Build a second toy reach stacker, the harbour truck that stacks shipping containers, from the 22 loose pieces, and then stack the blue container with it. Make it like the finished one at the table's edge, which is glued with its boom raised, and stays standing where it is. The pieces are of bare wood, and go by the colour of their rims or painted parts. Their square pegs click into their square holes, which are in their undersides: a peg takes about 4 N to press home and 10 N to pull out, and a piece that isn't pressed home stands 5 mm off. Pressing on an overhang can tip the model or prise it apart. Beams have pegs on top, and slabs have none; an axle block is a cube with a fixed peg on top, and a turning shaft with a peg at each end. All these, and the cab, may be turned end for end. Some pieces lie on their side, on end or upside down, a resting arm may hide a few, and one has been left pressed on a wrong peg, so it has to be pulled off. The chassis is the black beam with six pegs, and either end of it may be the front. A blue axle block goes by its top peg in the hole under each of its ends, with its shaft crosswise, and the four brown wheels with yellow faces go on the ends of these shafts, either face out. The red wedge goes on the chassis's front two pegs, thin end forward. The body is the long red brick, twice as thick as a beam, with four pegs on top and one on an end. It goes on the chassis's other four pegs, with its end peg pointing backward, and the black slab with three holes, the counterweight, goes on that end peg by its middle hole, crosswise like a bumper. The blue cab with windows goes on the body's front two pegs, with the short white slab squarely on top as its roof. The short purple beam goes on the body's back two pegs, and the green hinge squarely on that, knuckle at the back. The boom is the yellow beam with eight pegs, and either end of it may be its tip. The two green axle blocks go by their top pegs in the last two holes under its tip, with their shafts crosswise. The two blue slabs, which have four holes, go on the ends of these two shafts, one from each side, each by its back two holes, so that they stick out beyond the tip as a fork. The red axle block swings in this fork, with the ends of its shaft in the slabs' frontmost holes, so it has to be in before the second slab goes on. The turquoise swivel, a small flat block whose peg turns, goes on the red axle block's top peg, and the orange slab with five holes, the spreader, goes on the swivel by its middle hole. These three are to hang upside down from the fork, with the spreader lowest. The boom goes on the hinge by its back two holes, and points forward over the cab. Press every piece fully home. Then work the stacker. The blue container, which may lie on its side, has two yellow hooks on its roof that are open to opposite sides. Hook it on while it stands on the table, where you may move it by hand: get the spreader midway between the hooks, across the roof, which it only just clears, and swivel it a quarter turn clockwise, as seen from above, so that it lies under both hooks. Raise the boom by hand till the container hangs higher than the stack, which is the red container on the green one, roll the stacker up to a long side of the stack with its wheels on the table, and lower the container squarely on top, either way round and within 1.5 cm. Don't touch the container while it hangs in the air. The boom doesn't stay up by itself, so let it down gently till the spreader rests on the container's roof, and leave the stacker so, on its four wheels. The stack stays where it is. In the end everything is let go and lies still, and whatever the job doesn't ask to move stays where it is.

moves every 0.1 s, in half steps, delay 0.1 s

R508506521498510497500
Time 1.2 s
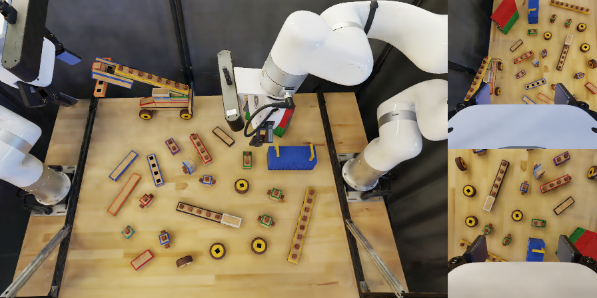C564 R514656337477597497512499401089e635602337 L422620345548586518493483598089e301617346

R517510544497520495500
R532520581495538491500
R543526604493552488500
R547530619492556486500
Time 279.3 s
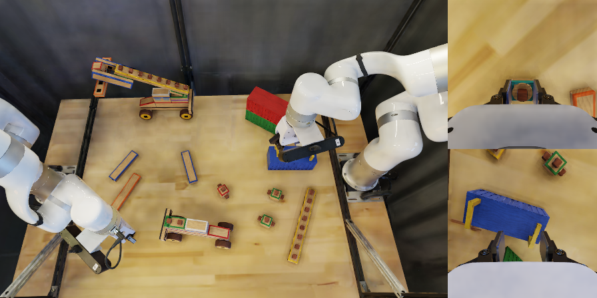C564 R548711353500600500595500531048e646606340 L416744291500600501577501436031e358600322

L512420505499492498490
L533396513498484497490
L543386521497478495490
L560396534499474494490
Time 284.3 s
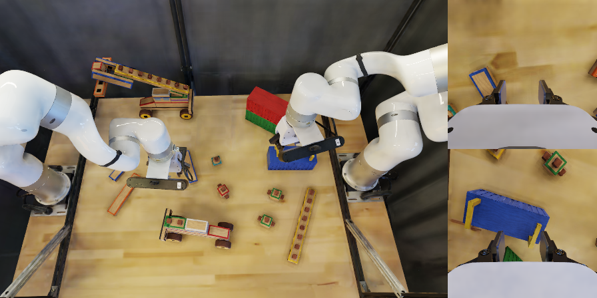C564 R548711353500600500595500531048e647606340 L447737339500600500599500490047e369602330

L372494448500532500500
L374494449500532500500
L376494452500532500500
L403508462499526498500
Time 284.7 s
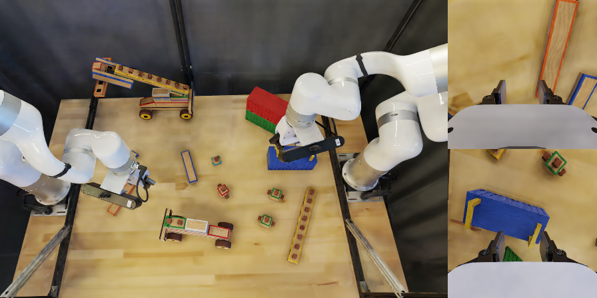C564 R548711353500600500595500531048e647606340 L421736328499600500594501465047e347599328

L430524472499518498500
L460528487500510500500
L484526496
L495516499
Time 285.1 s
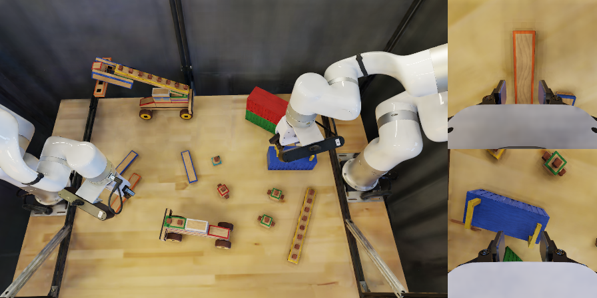C564 R548711353500600500595500531048e647606340 L409739323501600500589499455047e337599329

L494508501
hold
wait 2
L499506498
L500514500
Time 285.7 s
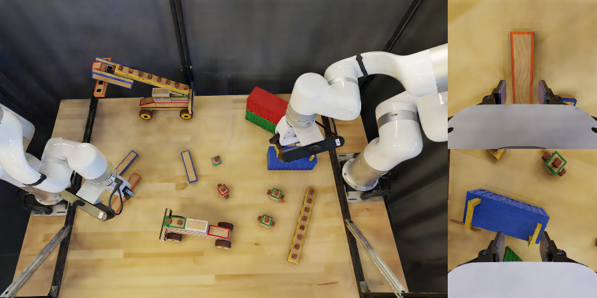C564 R548711353500600500595500531048e647606340 L409741323501600500589499454047e340599329

L497518499
L497520499
L497516499
L496510500
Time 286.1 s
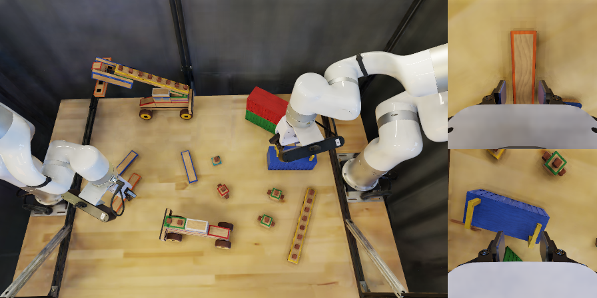C564 R548711353500600500595500531048e647606340 L409745323501600500589499454047e345598328

L498504501501500502471
L500502500501500502471
L502500499500500500480
L500500500500500500489
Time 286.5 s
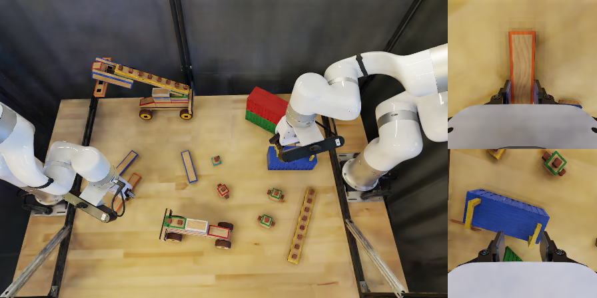C564 R548711353500600500595500531048e647606340 L408746323500600500589500455031e347598328

L500500500500500500488
L500500500500500500488
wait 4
L500490500
L500482500
L517464509499504498490
L529450518499508498490
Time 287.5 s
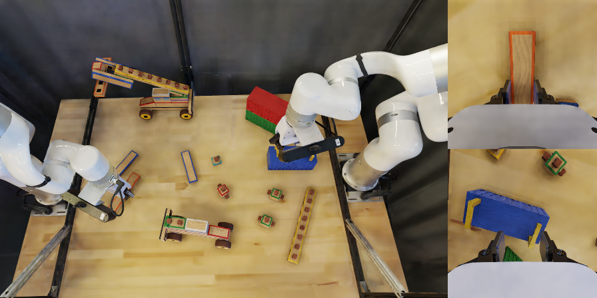C564 R548711353500600500595500531048e647606340 L408744323499600500589501455031e344598328

L570460540500518496490
L598478558500530496490
L602494570500530500490
L605500575501530502490
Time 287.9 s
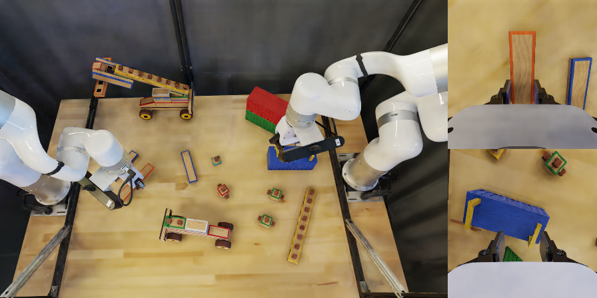C564 R548711353500600500595500531048e647606340 L422736333501600500578500437031e348599330

L608502576501530502490
L609502575500532500490
L608502576500532500490
L608502576502532499490
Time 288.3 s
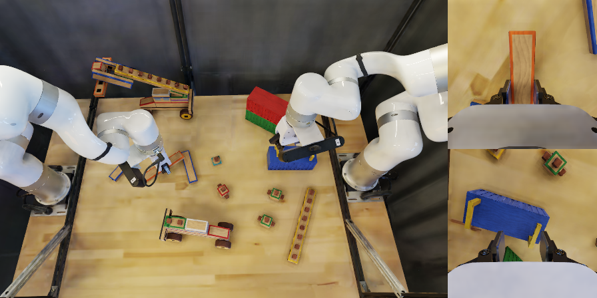C564 R548711353500600500595500531048e647606340 L444736348500600500558500419031e368602330

L611500574502534499490
L610502572500534500490
L615502571502534499490
L612502571502534499490
